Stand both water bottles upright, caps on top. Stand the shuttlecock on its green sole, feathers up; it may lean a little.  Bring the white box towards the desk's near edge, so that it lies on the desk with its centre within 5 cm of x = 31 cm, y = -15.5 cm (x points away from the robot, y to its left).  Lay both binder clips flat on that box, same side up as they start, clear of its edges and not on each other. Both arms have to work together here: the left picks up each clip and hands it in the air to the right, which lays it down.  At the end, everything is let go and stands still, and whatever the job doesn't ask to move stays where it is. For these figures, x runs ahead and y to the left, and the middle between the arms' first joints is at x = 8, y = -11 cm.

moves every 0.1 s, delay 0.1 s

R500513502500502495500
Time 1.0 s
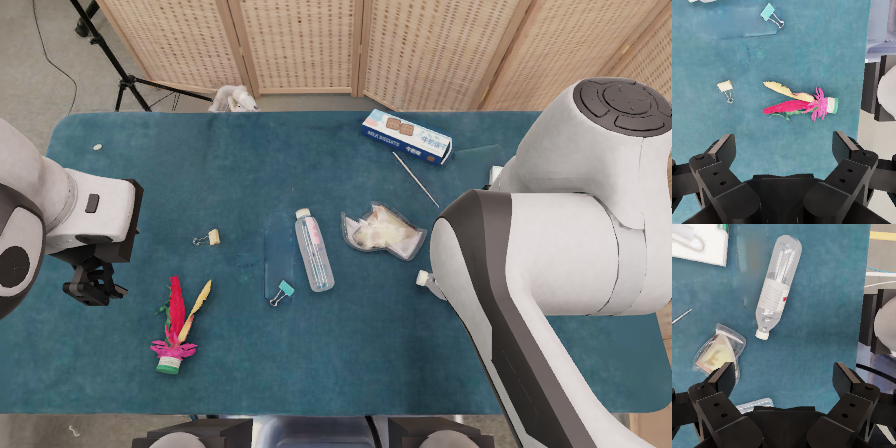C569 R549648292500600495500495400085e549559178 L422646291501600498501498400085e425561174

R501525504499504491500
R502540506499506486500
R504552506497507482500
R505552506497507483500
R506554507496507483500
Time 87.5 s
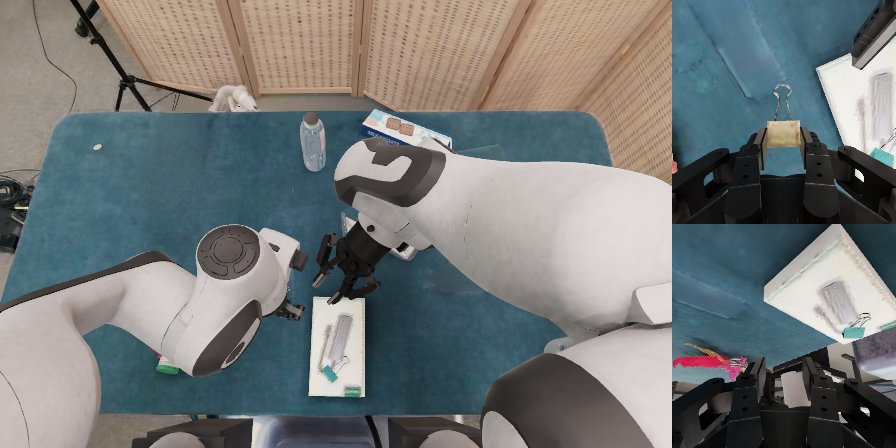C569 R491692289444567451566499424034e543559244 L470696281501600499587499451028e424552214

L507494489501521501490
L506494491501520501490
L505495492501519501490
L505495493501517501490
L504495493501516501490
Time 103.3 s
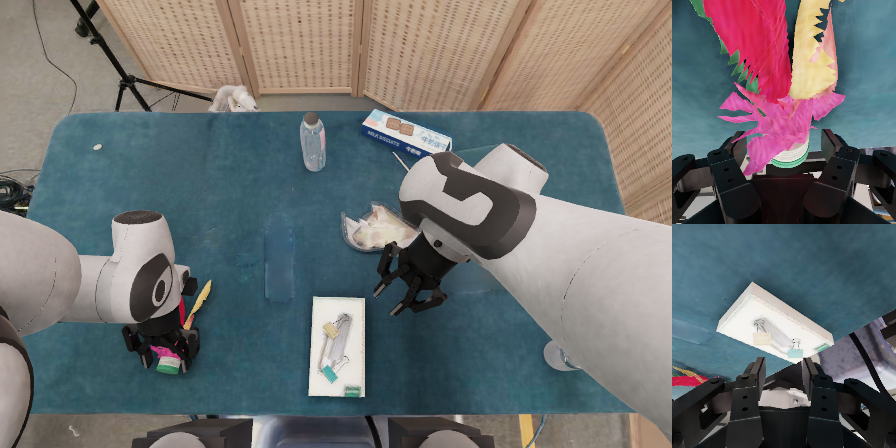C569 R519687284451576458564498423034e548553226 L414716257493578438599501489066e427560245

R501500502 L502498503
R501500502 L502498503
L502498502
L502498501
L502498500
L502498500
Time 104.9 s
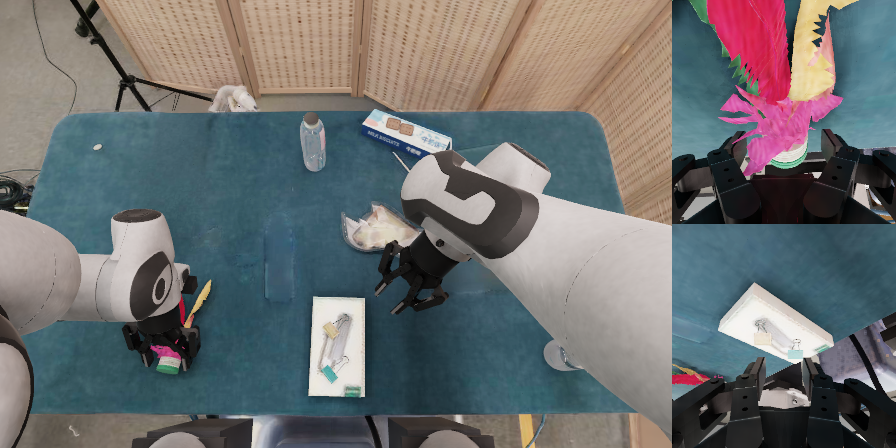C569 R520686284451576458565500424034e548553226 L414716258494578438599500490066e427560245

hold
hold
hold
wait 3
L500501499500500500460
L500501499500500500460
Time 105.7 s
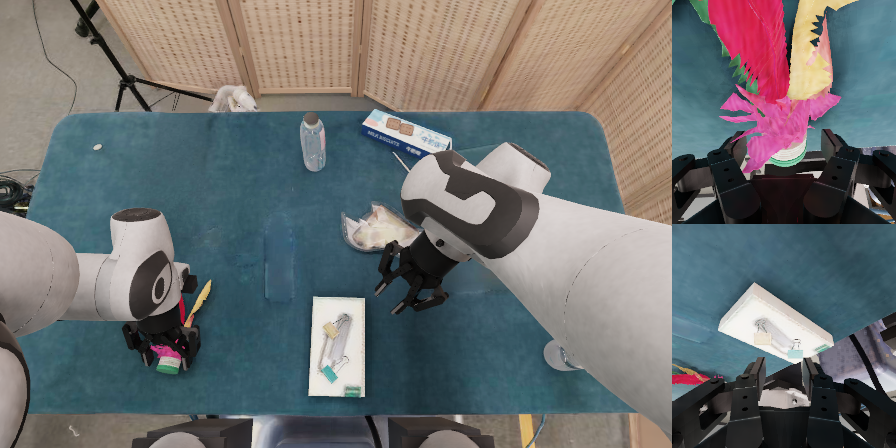C569 R520686284451576458565500424034e548553226 L414715258494578438599500490064e427560244

L500501499500500500460
L500501499500500500460
L500501499500500500465
L500501499500500500470
L500501499500500500470
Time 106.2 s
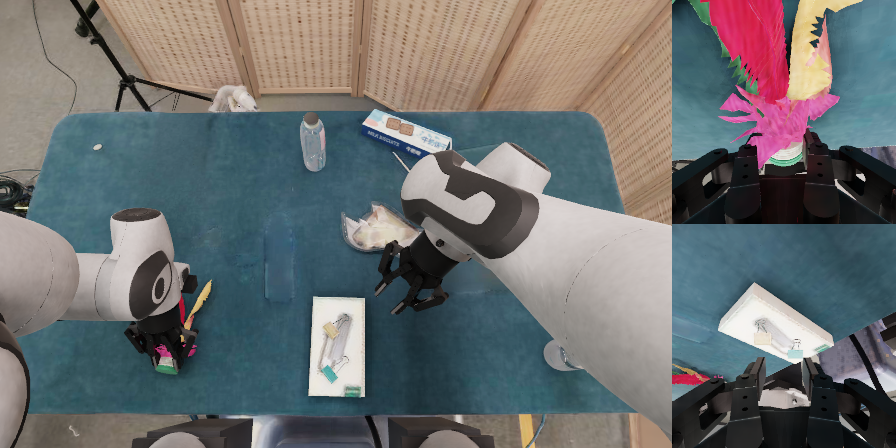C569 R520686284451576458565500424034e548553226 L414715258494578438599500490030e426559244

L500501499500500500470
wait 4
L500487500501501498490
L500472500501503496490
L500468501503507490490
L499468503506511485490
L497475502508514482490
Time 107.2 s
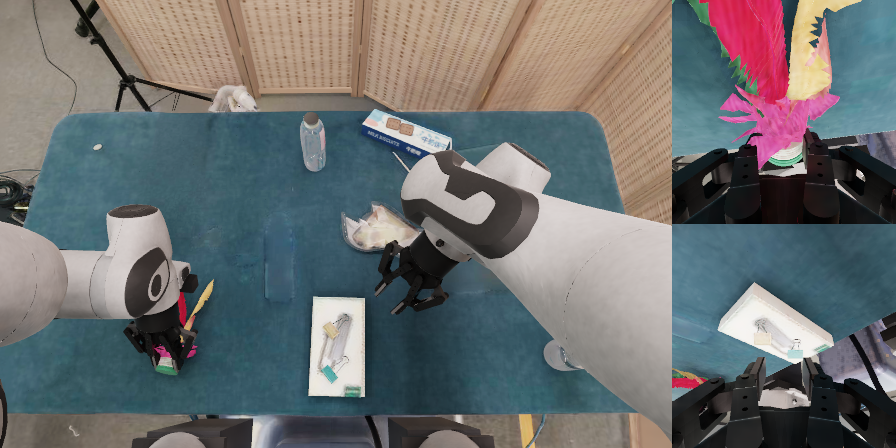C569 R520687284451576458565500424034e548553226 L416710259497579439598492484030e424557238

L494481500509515481490
L493487499508515481490
L493492499508515481490
L494495501508515480490
L496497502509514480490
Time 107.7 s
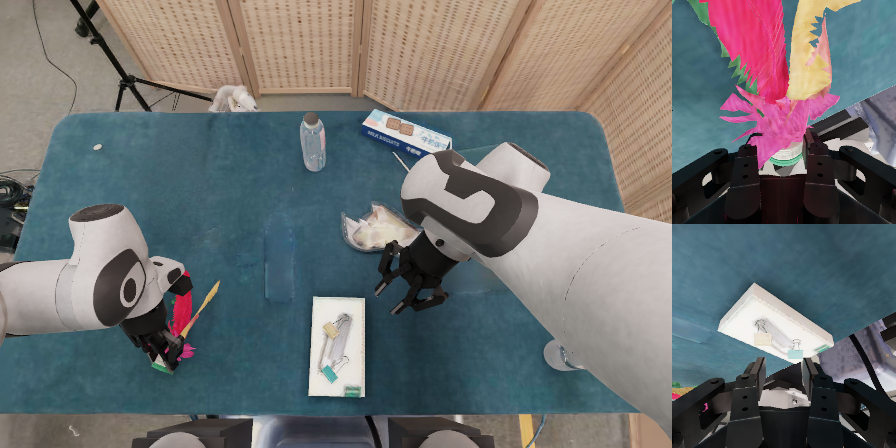C569 R520687284451576458565500424034e548553226 L416705259507583445586467461030e419554227

L497497503509514480490
L498497504509514480490
L498497504509514479490
L498497504509513479490
L497497504509513480490
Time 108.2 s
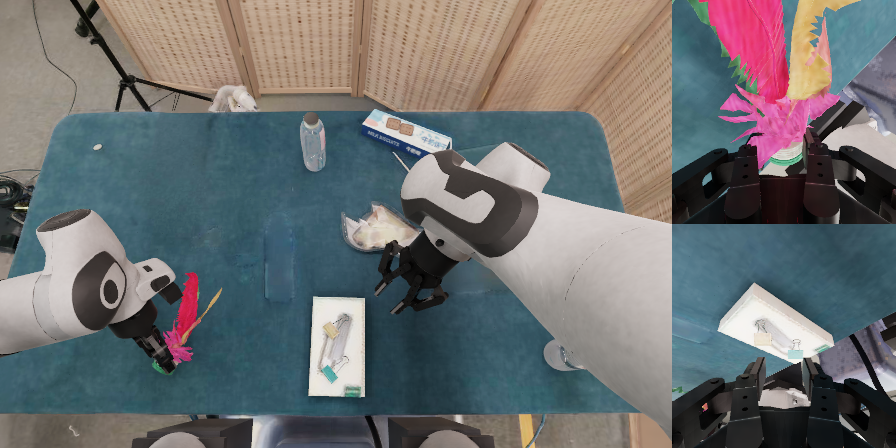C569 R520687284451576458565500424034e548553226 L417705259519584449567451444030e417554224

L496497503509513480490
L496497503508514480490
L497497503508514480490
L496497503507514480490
L495498503506514480490
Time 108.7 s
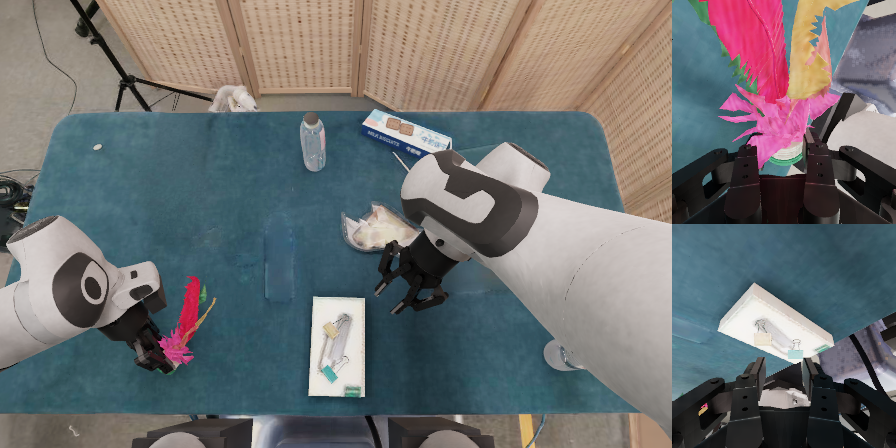C569 R520687284451576458565500424034e548553226 L418705259532583454539444427030e416554224

L493499504505514480490
L491501504504515481490
L488503504504515482490
L487505504503515482490
L487506503503515482490
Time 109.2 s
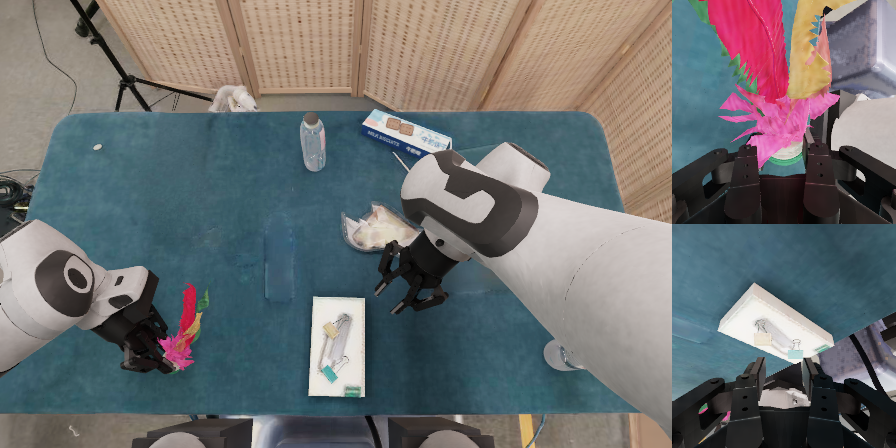C569 R520687284451576458565500424034e548553226 L420703260545577455508446417030e416554228

L487507503503516482490
L487507503503516482490
L487508503503516481490
L488508503503516481490
L489509503503516481490
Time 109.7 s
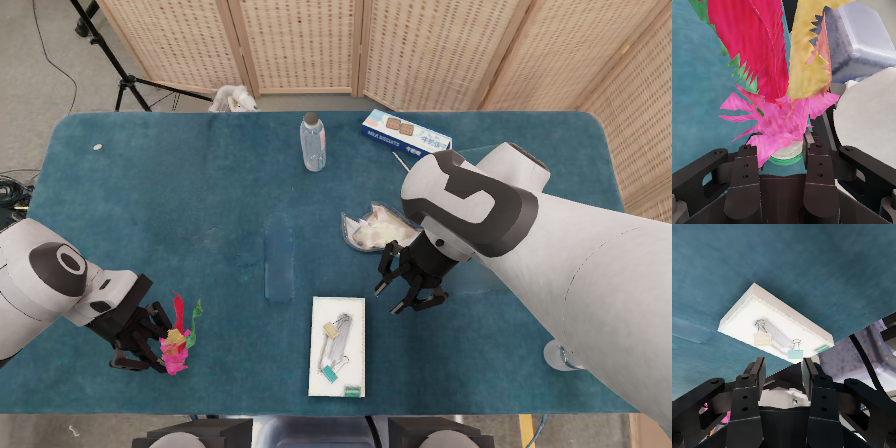C569 R520687284451576458565500424034e548553226 L420703260554568451478455413030e417557238

L490510503502516481490
L491510503502516481490
L491510503502517481490
L491511503503517481490
L492511504503516481490
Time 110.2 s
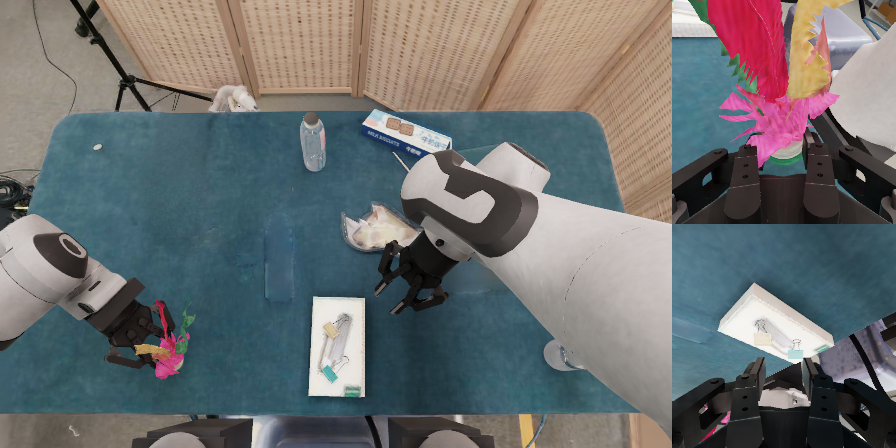C569 R520687284451576458565500424034e548553226 L420704260559558444450472418030e418562249

L492511504503516480490
L492511503503516480490
L492511503503516480490
L492514503502514482490
L491517502501513485490
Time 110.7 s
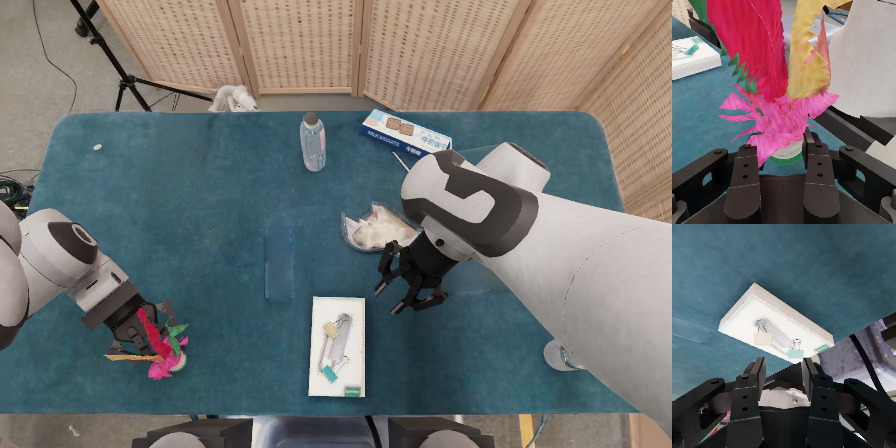C569 R520687284451576458565500424034e548553226 L420706261560548436430494429030e417568259

L490521502499509490490
L490523501497506494490
L490520501496503497490
L491519501497502499490
L492517502497501499490
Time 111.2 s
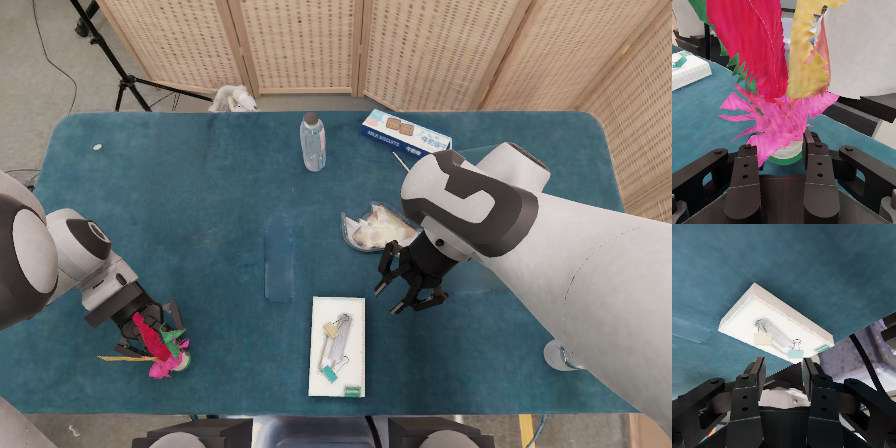C569 R520687284451576458565500424034e548553226 L420711261559544432424501435030e416574266

L493517502
L493517503
L492519503
L492520503
L492518502
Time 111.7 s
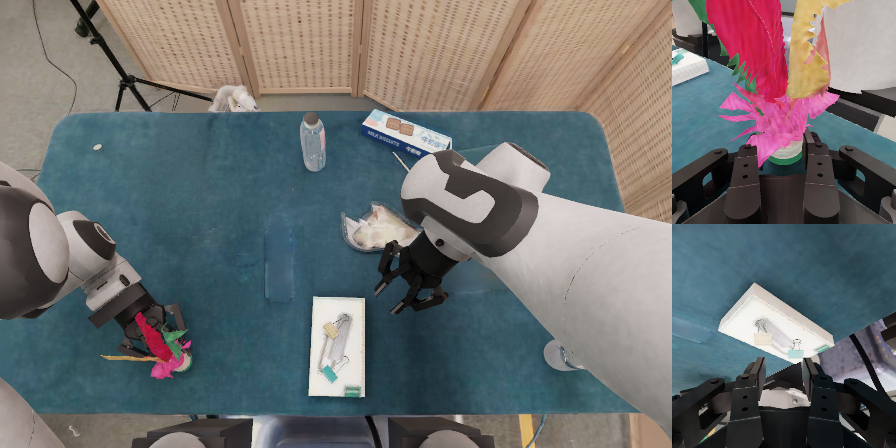C569 R520687284451576458565500424034e548553226 L420714261559543432424501435030e416577269

L492516502
L493513502
L493511503
L493510503
L493510503
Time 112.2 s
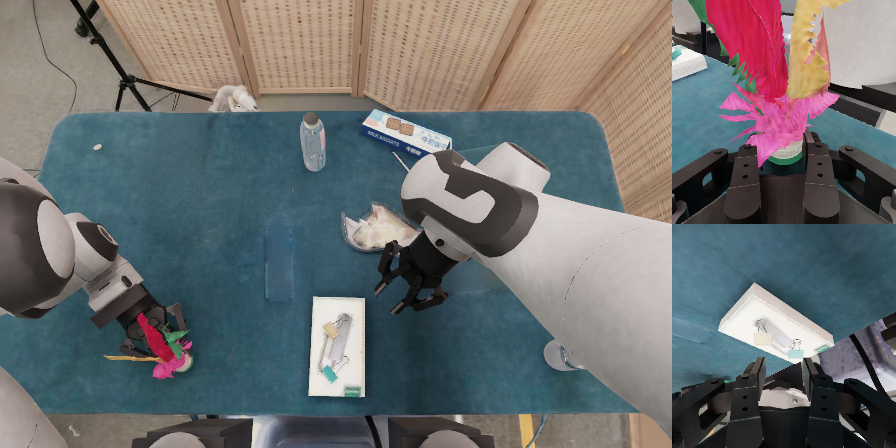C569 R520687284451576458565500424034e548553226 L420715261559542432424501435030e416579270

L493509502
L495507500
L497504500
hold
hold
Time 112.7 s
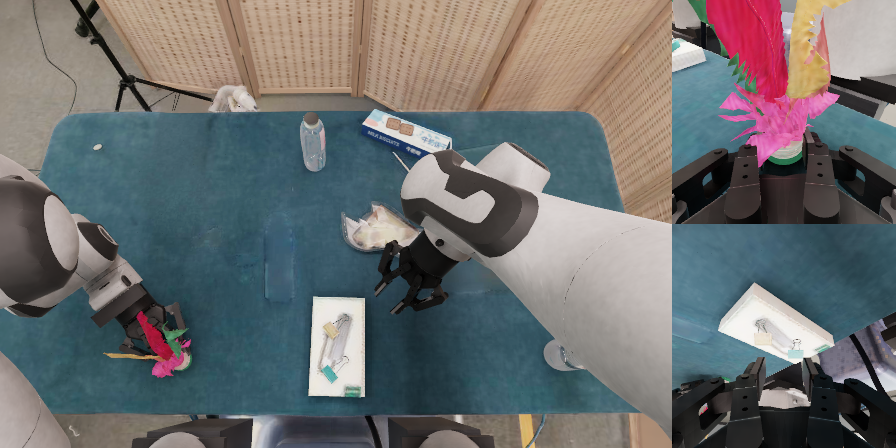C569 R520687284451576458565500424034e548553226 L418718261560542431425500434030e414581272

hold
hold
L500499500500501501540
L500499500500501501540
L500499500500501501540
L499499499500500501536
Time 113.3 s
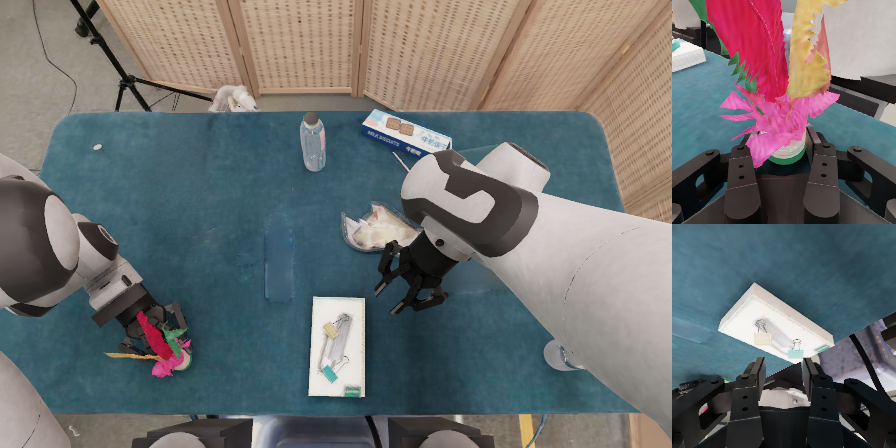C569 R520687284451576458565500424034e548553226 L418718262560542431424500435051e414581272

L499499499500500501524
L499498498500500501513
L499498498
L500498498
L500498498
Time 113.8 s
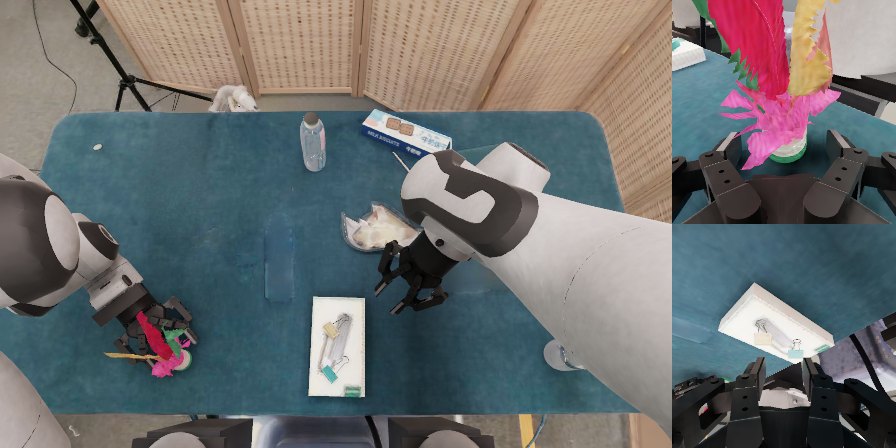C569 R520687284451576458565500424034e548553226 L418718261559542431424500435075e414581272

L500498498
L500498498
L500498498
L500498498
L492493507
L485487516
L477480526
L472473534
L473472534
L472466536
L471460536
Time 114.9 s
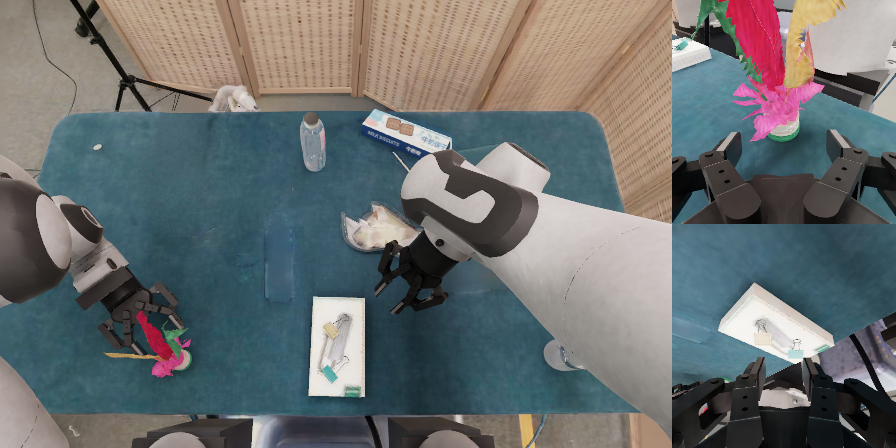C569 R520687284451576458565500424034e548553226 L409712271558544432424500435075e413580271

L470453536
L470448536
L473450532
L477455528
L485469518
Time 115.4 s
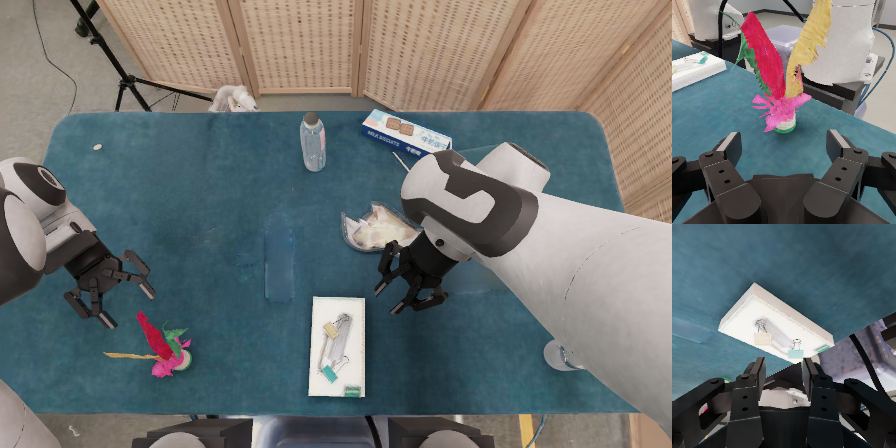C569 R520687284451576458565500424034e548553226 L399697283559544432424500435075e410578268

L492482510
L497491504
L499494501
L499496501
L498498502
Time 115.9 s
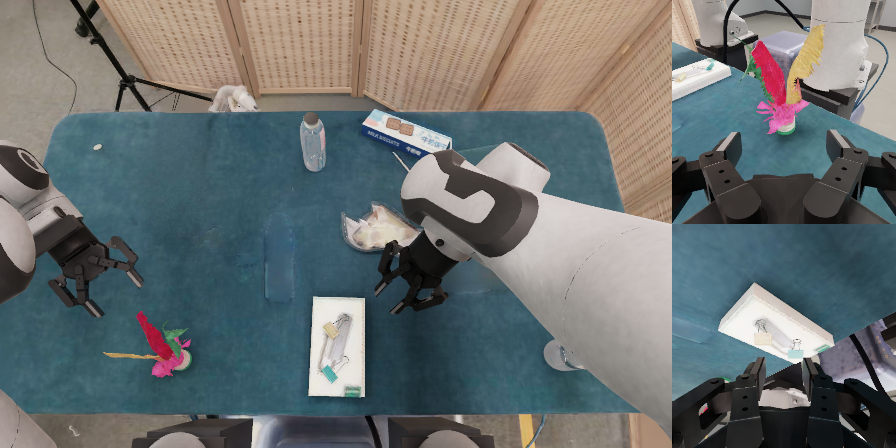C569 R520687284451576458565500424034e548553226 L398692285559543432424500434075e409577267

L498499502
hold
hold
L501502500
L501503500
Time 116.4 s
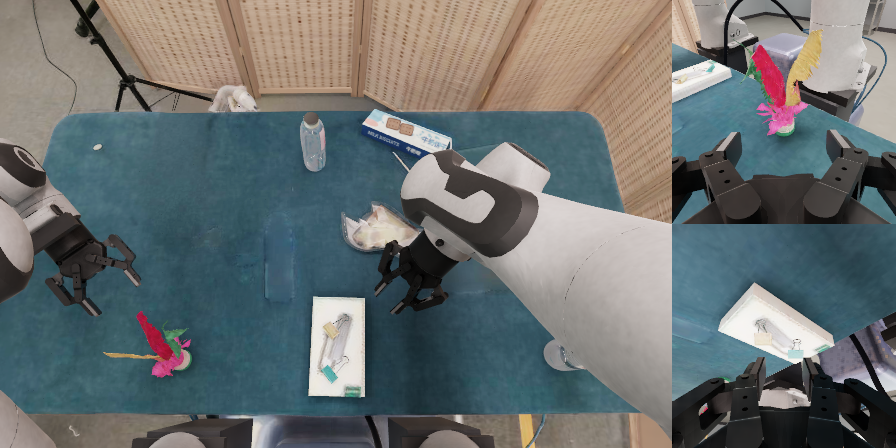C569 R520687284451576458565500424034e548553226 L397691285559543432425500434075e409577267

L501502500
L500502500
hold
hold
hold
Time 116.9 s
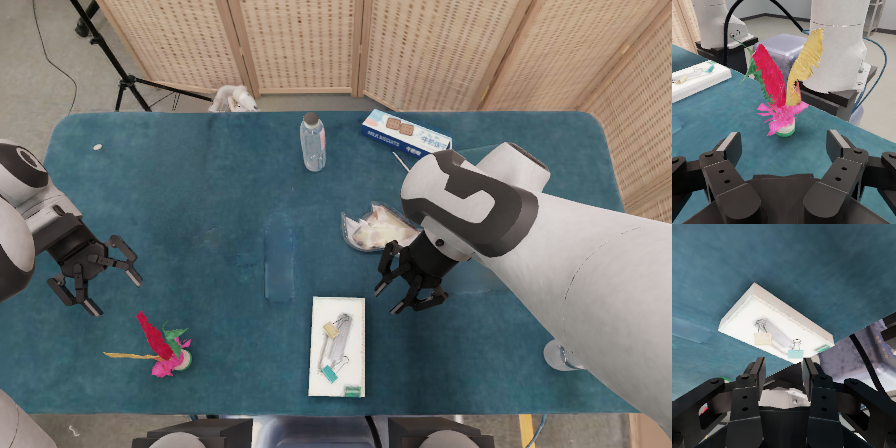C569 R520687284451576458565500424034e548553226 L397692285559542431424499435075e409577267

hold
hold
hold
hold
hold
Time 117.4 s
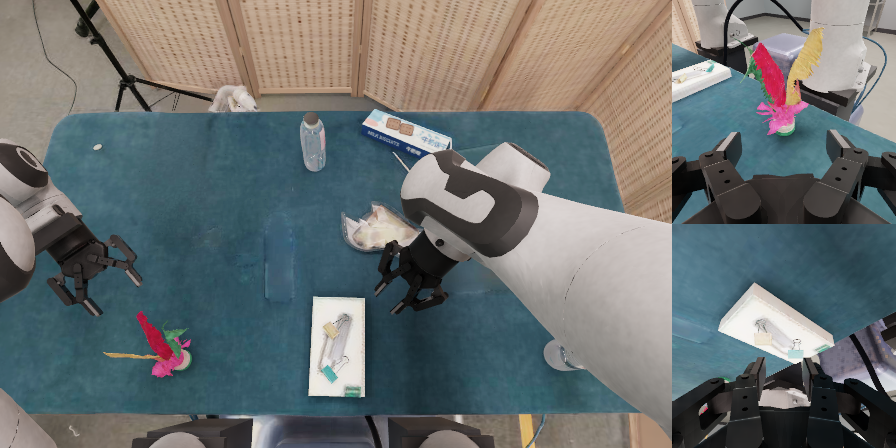C569 R520687284451576458565500424034e548553226 L397692285559542431424499435075e408577267

hold
hold
hold
hold
hold
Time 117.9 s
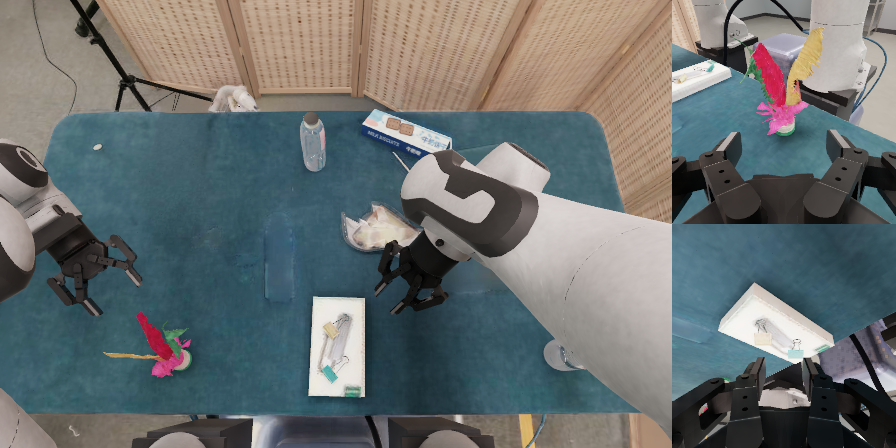C569 R520687284451576458565500424034e548553226 L397692285559542431424499435075e408577267

hold
hold
hold
hold
hold
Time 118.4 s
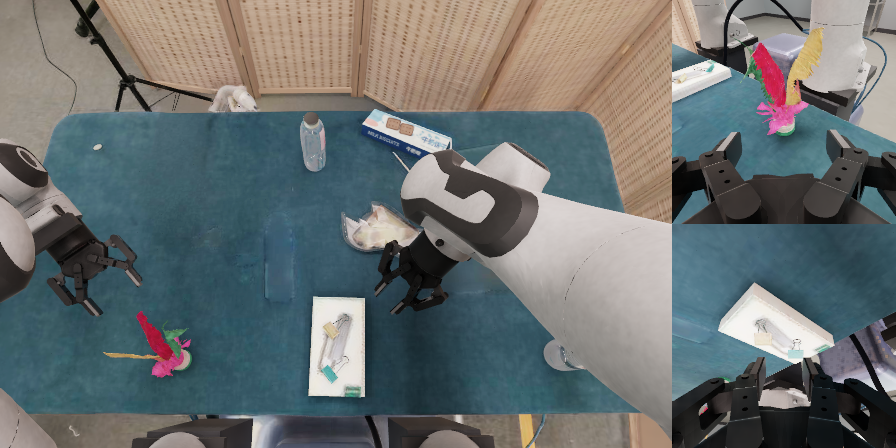C569 R520687284451576458565500424034e548553226 L397692285559542431424499435075e408577267

done
